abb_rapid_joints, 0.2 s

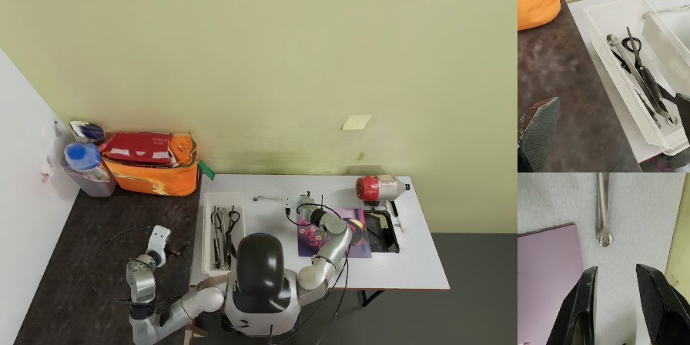R joints -84 -51 96 11 32 40 18, 402 -186 73, 55 -7 -83, 83 -8 56, 26. L joints 48 65 103 -34 -70 78 -54, 161 280 255, 73 -33 -60, -37 -93 5, 82. Camera -152 21 1124, 56 -1 -83, 0 -100 1
T_ROB_R: MoveAbsJ [-84.2,-51.1,96.3,11.4,31.8,40.5,17.9], vmax, fine, tool0;
T_ROB_R: g_MoveTo 26.0;
T_ROB_L: MoveAbsJ [48.0,64.5,102.6,-34.1,-69.8,78.0,-54.4], vmax, fine, tool0;
T_ROB_L: g_MoveTo 82.2;

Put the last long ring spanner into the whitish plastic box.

T_ROB_R: MoveAbsJ [-83.9,-51.1,96.4,11.8,31.2,40.1,17.8], vmax, fine, tool0;
T_ROB_R: g_MoveTo 26.4;
